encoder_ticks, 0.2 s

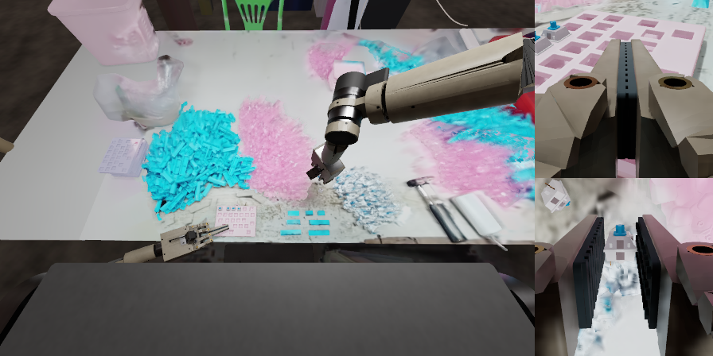R joints 16 104 129 65 -73 51 -44, 437 -176 73, 19 -15 -97, 87 47 10, 14. L joints 86 56 -30 -93 15 -19 -23, 269 148 24, 36 -91 -20, -93 -37 0, 0. Base. Head 0 66. Camera 172 2 640, 41 0 -91, 0 -100 -1
2235,3234,3512,2783,1216,2631,1551,14,3028,2690,1711,987,2219,1827,1791,0,0,0,2048,2048,2798

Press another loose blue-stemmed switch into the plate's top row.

2270,3183,3532,2841,1212,2525,1499,9,3028,2690,1711,987,2219,1827,1791,0,0,0,2048,2048,2798
